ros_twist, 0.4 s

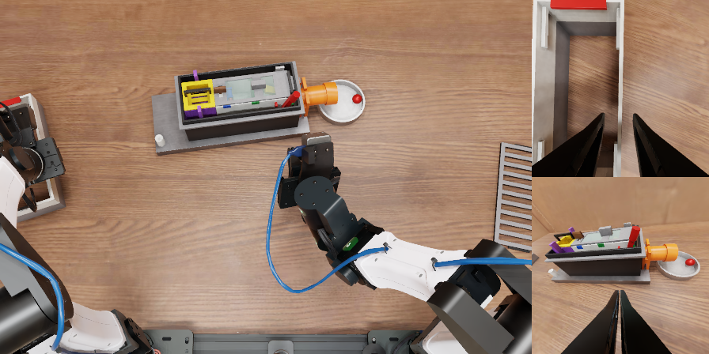R 331 -19 99, 86 30 -42, 25 -95 -17, 3. L 333 437 56, 40 15 -90, 34 -94 0, 37. Camera 28 35 895, 31 -1 -95, 0 -100 1

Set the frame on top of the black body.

right_twist: {linear: {x: 0.000, y: 0.000, z: 0.000}, angular: {x: 0.00, y: 0.00, z: 0.00}}
right_gripper: {position: 0.004}
left_twist: {linear: {x: -0.001, y: 0.000, z: -0.002}, angular: {x: 0.00, y: 0.00, z: 0.00}}
left_gripper: {position: 0.037}
